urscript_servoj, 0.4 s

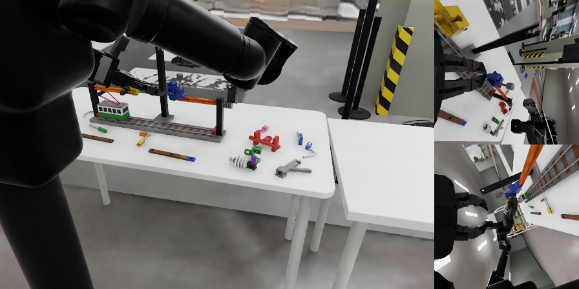R joints -49 -45 53 -62 118 -15 -76, 529 -138 289, 1 100 -9, -92 4 39, 32. L joints -50 33 -72 -92 63 26 7, 570 -53 162, 56 -67 -49, -76 -65 1, 0. Camera -420 -484 559, 84 19 -50, 22 -98 1
servoj([-0.8615, -0.7773, 0.9242, -1.0773, 2.0611, -0.2593, -1.3238]) # right
rq_move(158) # right
servoj([-0.8772, 0.5816, -1.2577, -1.6140, 1.1016, 0.4473, 0.1227]) # left
rq_move(255) # left

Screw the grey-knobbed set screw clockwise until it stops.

servoj([-1.1711, -0.6643, 1.1093, -0.9505, 2.4857, -0.1567, -1.4761]) # right
rq_move(156) # right
